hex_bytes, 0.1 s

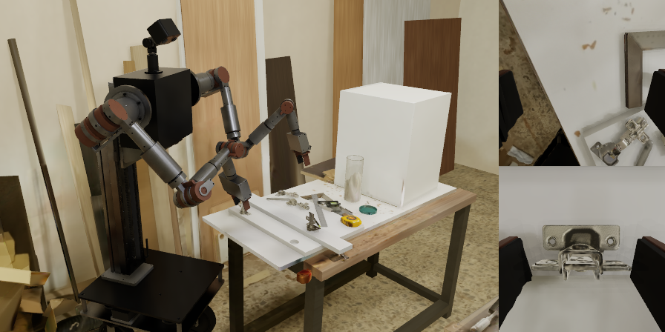R -31 826 1791, 27 94 21, 61 0 -79, 60. L 260 746 2103, 29 95 -10, 29 -19 -94, 72. Camera 887, 0 34 94, 100 0 0

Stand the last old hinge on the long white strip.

8008008008008008004A7800800800800800800000
